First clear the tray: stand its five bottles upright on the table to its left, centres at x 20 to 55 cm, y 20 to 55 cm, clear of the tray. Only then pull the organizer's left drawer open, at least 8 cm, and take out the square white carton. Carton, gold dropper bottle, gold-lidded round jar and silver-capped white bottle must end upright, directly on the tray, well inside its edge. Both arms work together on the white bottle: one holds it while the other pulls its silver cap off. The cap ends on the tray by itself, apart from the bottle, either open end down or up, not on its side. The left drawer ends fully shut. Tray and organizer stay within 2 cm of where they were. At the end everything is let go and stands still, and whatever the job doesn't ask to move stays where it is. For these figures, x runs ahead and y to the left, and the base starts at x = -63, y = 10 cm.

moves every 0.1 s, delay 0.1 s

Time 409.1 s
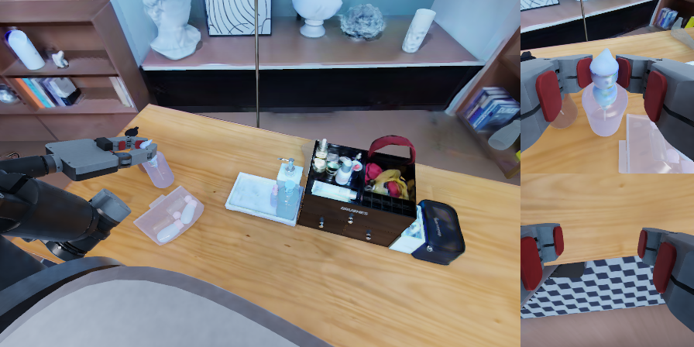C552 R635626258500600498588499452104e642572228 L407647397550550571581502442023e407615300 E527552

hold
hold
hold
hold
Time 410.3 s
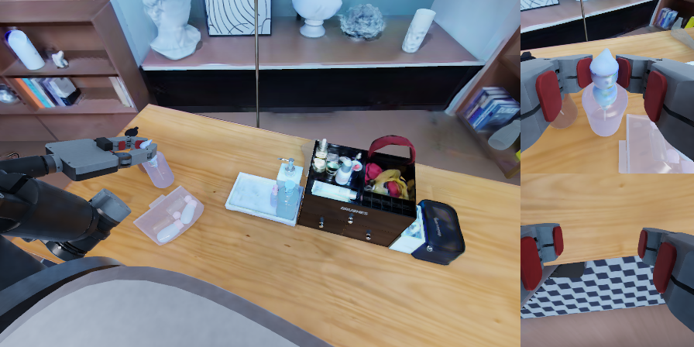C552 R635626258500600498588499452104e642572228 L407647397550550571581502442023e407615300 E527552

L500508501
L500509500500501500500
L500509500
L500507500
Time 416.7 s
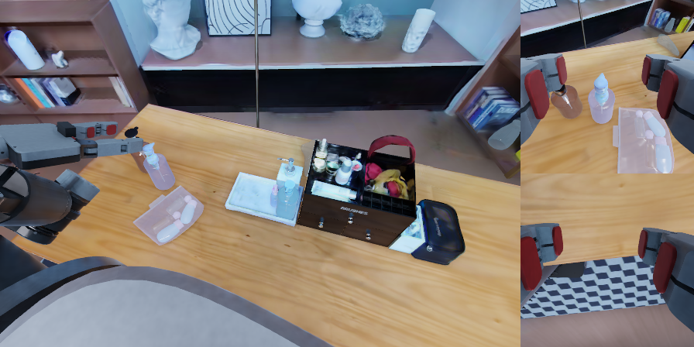C552 R635626258500600498588499452105e642572228 L400625386551552568580500439106e392608307 E527552

L517501509496503500500e499496506
L520502509495503501500e500497506
L522502510494504501500e500496507
L525502511495504501500e500495509
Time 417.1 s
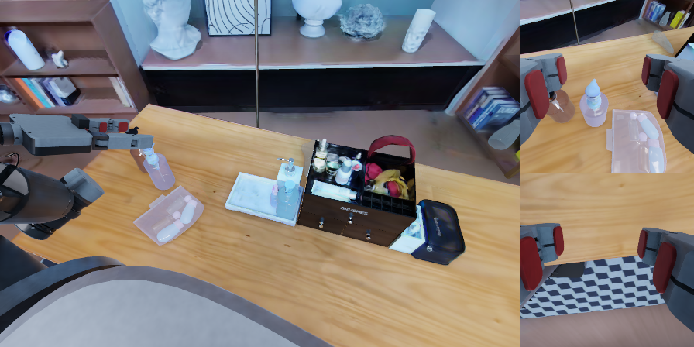C552 R635626258500600498588499452104e642572228 L408625390554558561577496436106e392607309 E527552

L528502511495504502500e501495509
L531501510494505502500e500494510
L534501509494505502500e501493511
L535501509495504503500e503494511
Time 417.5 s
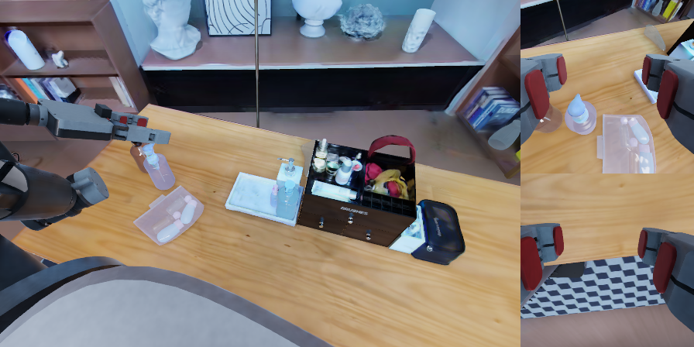C552 R635626258500600498588499452105e642572228 L420626394556564553573492432106e392604313 E527552

L538501508495505504500e503493512
L541502506495506504500e503492513
L543501504496505504500e505493512
L544501502497505504500e506493512
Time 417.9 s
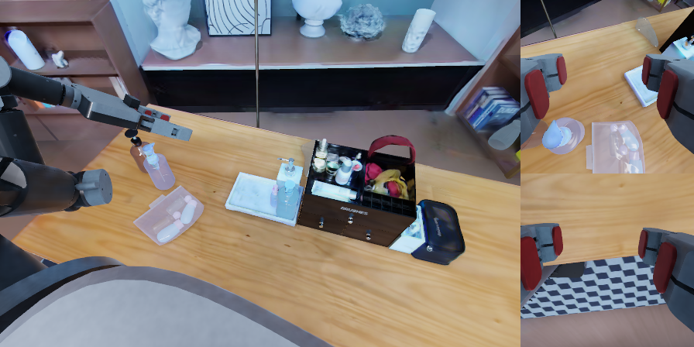C552 R635626258500600498588499452105e642572228 L436627398556571544569490428106e393601319 E527552

L546500500498505504500e507492513
L547501497498505504500e507491513
L548502494498506505500e508491514
L548502492499506505500e509490514
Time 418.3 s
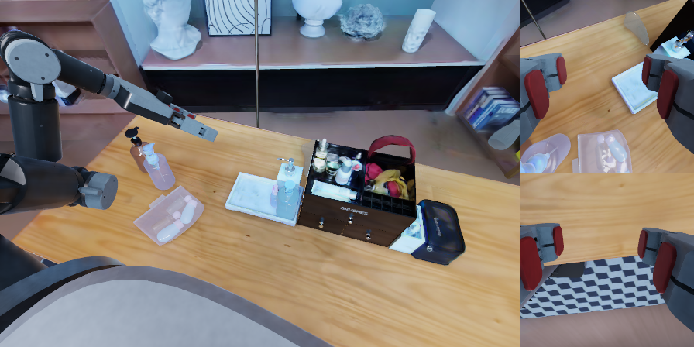C552 R635626258500600498588499452104e642572228 L456627397554576537565491424106e396597324 E527552

L548503488500506504500e509491512
L547504484500506504500e510491512
L546505482500507504500e511490512
L545505479500507504500e511490511
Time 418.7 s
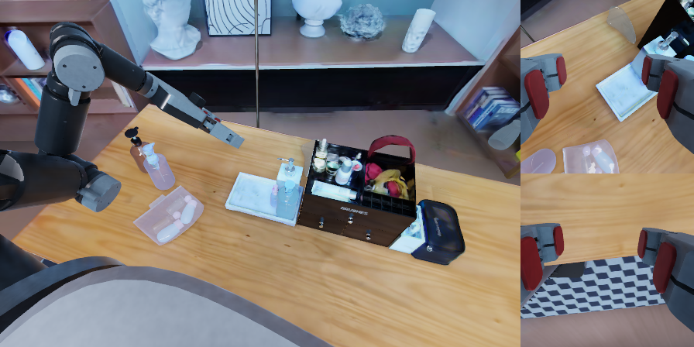C552 R635626258500600498588499452105e642572228 L476629392552579532559494419106e400593330 E527552

L542506476500506504500e511491510
L539508474501506504500e511492509
L536508473501506503500e510493507
L533510471500506503500e510493507
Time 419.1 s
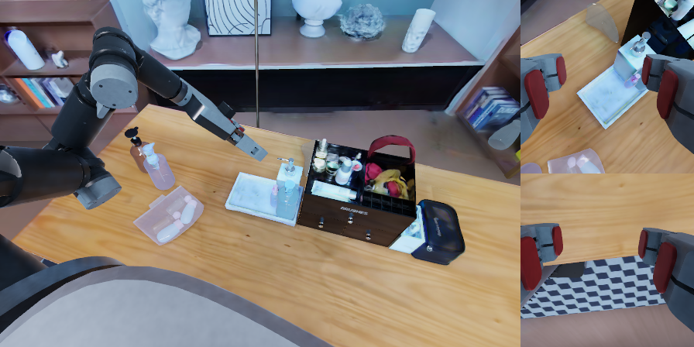C552 R635626258500600498588499452106e642572228 L493631383550582528552498415106e404589334 E527552

L530510471500506503500e510494506
L526510472501506502500e509495505
L522510473501505502500e508495504
L519510474500504502500e509495504
